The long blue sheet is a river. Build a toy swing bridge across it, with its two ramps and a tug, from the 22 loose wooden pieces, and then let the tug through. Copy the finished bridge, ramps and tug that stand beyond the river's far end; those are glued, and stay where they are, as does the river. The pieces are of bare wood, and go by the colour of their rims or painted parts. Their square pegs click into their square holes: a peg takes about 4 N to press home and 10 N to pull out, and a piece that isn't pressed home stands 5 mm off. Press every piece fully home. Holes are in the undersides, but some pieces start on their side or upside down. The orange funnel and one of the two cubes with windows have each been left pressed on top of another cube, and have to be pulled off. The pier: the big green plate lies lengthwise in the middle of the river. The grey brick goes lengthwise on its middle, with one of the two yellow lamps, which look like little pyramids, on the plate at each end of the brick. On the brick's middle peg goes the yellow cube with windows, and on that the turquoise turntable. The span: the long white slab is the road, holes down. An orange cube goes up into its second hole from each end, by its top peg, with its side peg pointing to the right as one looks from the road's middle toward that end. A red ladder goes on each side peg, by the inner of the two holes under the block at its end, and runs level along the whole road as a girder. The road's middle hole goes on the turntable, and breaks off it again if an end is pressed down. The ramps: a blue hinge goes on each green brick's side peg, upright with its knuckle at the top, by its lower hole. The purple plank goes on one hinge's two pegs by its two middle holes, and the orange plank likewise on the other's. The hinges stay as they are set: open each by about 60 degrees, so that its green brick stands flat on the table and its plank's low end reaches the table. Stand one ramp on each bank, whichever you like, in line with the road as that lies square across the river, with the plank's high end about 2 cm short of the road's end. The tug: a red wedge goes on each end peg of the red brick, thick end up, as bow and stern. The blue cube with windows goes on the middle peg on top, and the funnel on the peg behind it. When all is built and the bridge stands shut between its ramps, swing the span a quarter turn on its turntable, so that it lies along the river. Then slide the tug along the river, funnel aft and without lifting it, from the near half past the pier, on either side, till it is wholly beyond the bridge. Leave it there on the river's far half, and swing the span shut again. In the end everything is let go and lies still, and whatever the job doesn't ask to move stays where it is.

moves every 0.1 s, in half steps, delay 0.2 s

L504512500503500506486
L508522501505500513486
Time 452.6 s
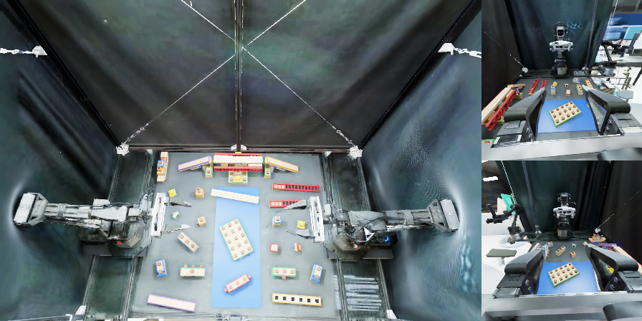C563 R536729310400497500500503600067 L455736313600500499499496400067

L516550500513500529491
L522570500520502542500
L520584498525506553500
L516590496527510559500
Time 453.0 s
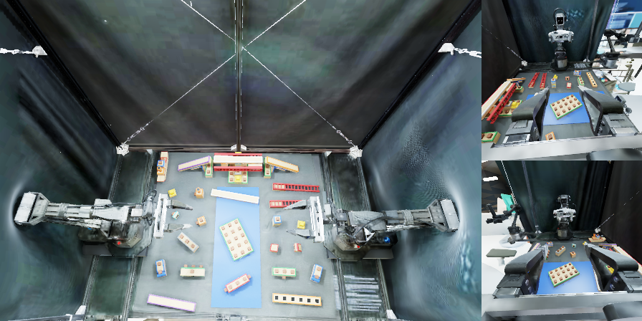C563 R536729310400497500500503600067 L457745314599517499499501400054

L507588493526514561500
L499588490524518561500
L487582485521520558500
L481578484519522558500
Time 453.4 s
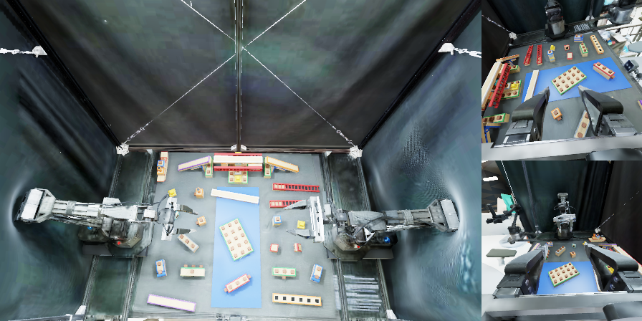C563 R536729310400497500500503600067 L457762313585553498488515402054

L472572481519526558500
L466568481517528558500
L460558478513532557500
L456550478511532557500
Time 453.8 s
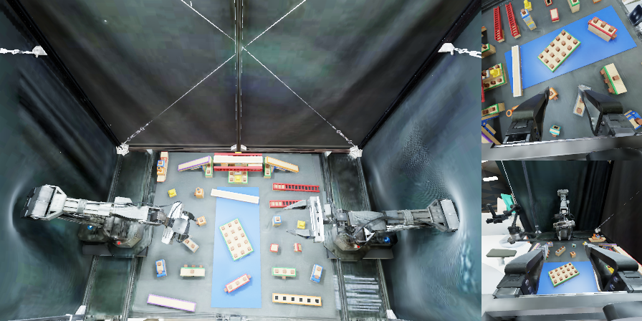C563 R536729310400497500500503600067 L450777311559581495468518407054

L456540480507530553500
L456534480503530549500
L469536483501524536500
L481542484500520526500
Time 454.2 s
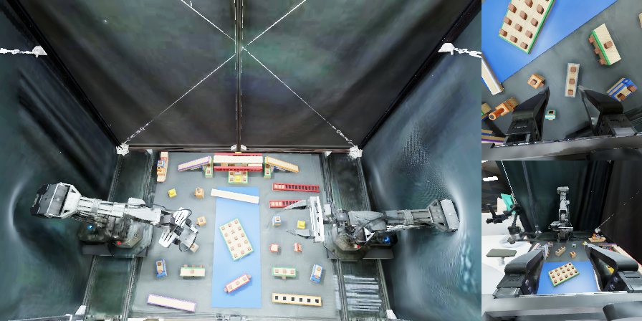C563 R536729310400497500500503600067 L441786308526596491446507416054

L497534488499512512500
L505524490500506504500
L509510493
L505502494
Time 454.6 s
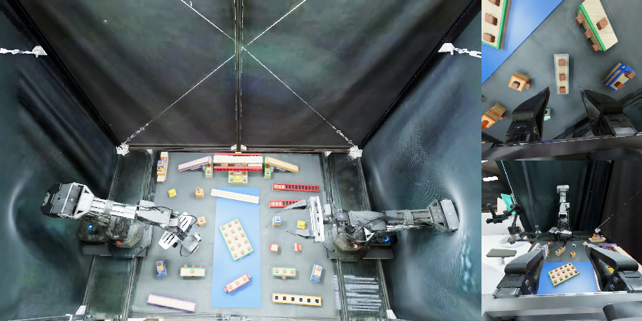C563 R536729310400497500500503600067 L439793307513599489440499420054

L502496496
L502496496
L502496496
L502496496
L502496498
L502496498
L502496498
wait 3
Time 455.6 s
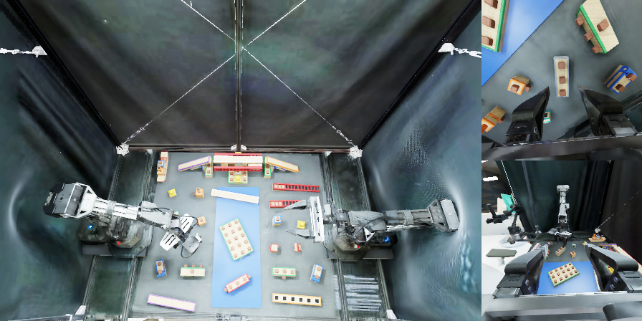C563 R536729310400497500500503600067 L439794306513599489439499421054

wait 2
L506510499
L510522497500502498500
L511540495
L507552493
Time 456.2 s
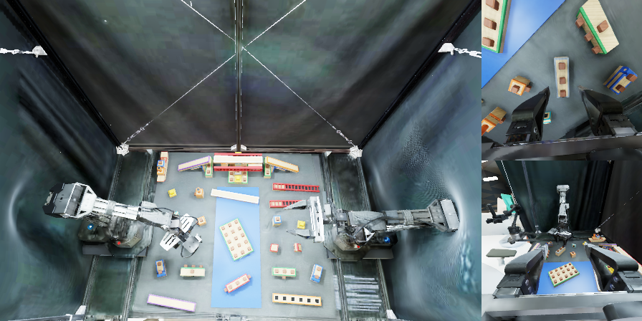C563 R536729310400497500500503600067 L441795306515598489438500421054

L500548496
L498538498
L494524499
L490514499
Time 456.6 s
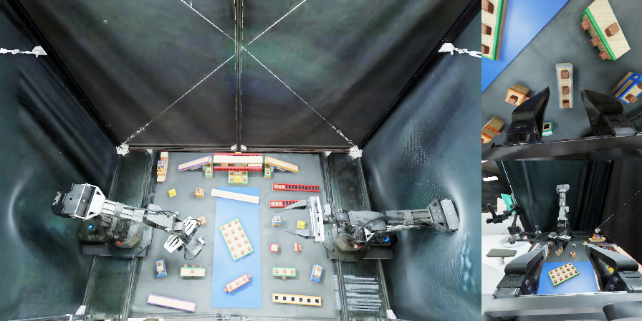C563 R536729310400497500500503600067 L443801305515598489438501421054

L490510501
L490508501
L490508501
L492508501
L494506501
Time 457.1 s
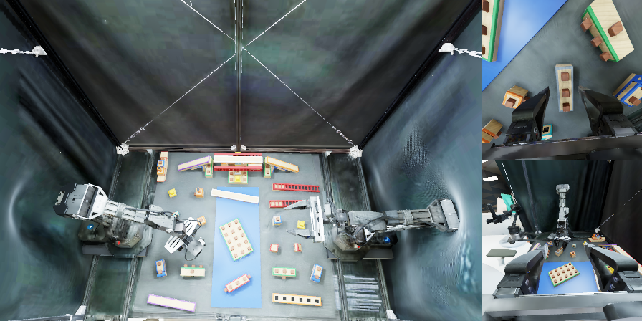C563 R536729310400497500500503600067 L442802305515598489438501422054

L496504502
L496502502
hold
hold
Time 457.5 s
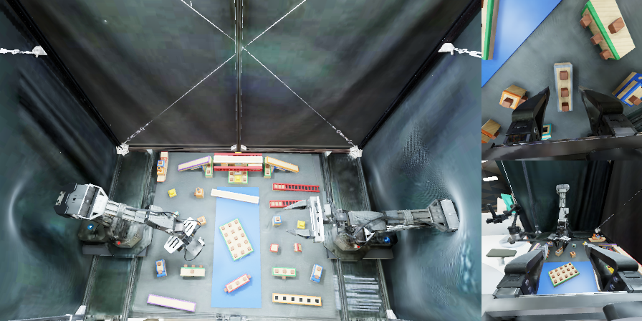C563 R536729310400497500500503600067 L441803305514598489438500422054

hold
L500500498500500500460
L500500498500500500460
L500500500500500498460
L502500500500500498469
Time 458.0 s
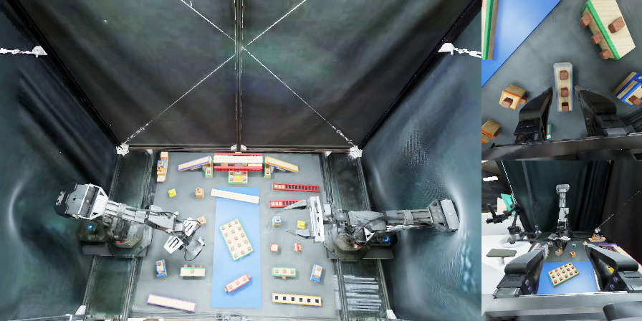C563 R536729310400497500500503600067 L441803305514598489438500422031

L502500500500500498469
L500500500500500500469
L508478501500500496490
L516454502501500492490
L536424501501504494490
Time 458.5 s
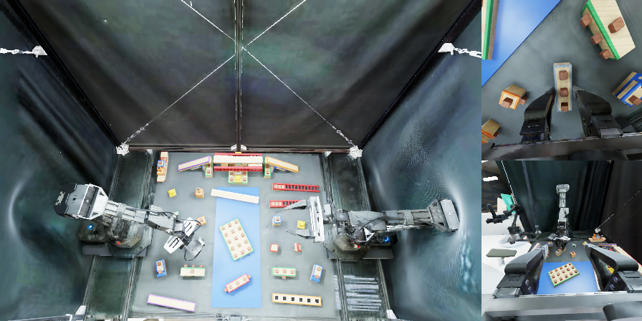C563 R536729310400497500500503600067 L441802305514598489438500422031

L554402499500508496490
L595412499500518498490
L626426502502526496490
L646448508500528498490
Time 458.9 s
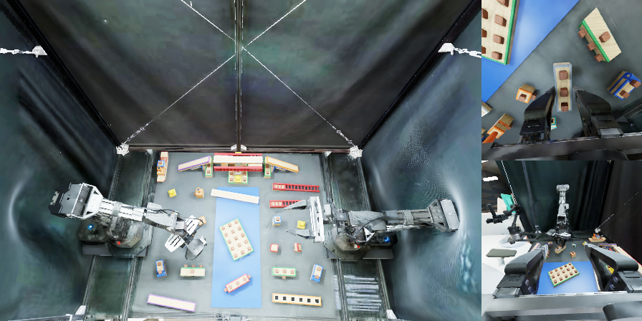C563 R536729310400497500500503600067 L449790304515598489433501426031

L650458508500530500490
L649470514500532500490
L649474516498532500490
L629492518498530500490
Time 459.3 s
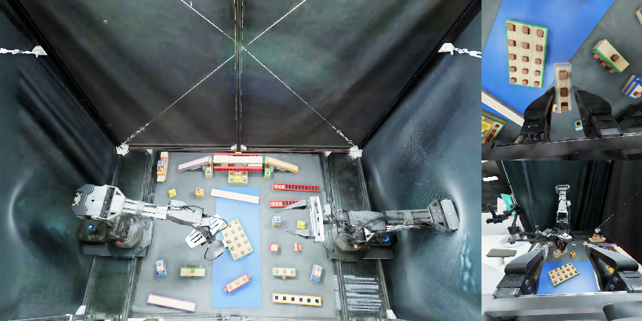C563 R536729310400497500500503600067 L473785305511599487419501442031

L611506519498526498490
L569526515498514498490
L537538508498506498490
L518530506
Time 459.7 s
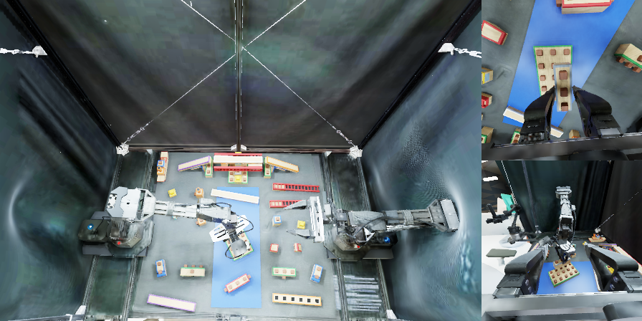C563 R536729310400497500500503600067 L492790308506599485410498457031

L514516505499500494490
L507502507
L505494507
L503488506
